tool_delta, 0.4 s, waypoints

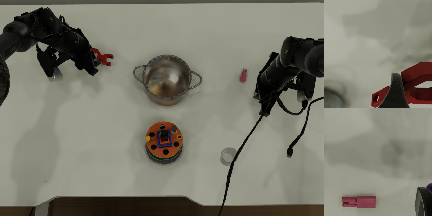R 250 835 370, -12 99 3, -26 0 -97, 12. L -189 829 475, 32 93 19, -54 1 84, 46. Camera 885, 0 93 37, 100 0 0

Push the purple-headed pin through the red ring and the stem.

R508515501497504461493 L500500500500500500494
